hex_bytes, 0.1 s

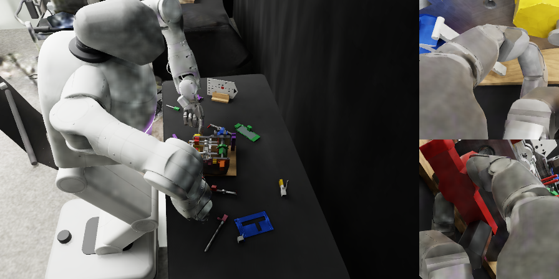R -61 981 720, -43 18 89, -29 -96 5, 22, tips -44 -80 196, -43 -111 197, -24 -78 97, -5 -82 91, 16 -87 80. L -35 976 958, 16 24 -96, -21 96 20, 0, tips -38 91 188, -39 95 188, -25 77 99, -5 79 94, 14 83 85. Camera 1058, 0 73 69, 100 0 0

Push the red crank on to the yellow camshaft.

800800800800800800FFF8008008008008008008008008008008008008008008007FA81D8038107EC7E8FFF800800800800800800800800800800800800800800800
